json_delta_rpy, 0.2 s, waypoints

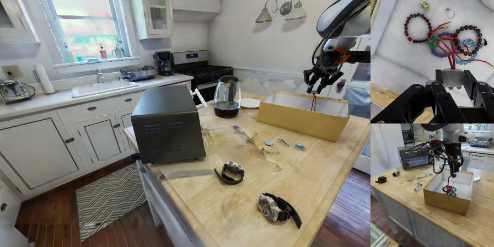R 461 -403 167, 12 -8 -99, 79 61 4, 33. Camera 302 467 382, 71 -53 -47, -63 -78 -6

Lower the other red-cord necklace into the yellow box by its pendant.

{"arm": {"position": {"x": 21.9, "y": -4.7, "z": -40.0}, "rotation": {"roll": -1.2, "pitch": -0.6, "yaw": -1.7}, "grip": 0.00}}
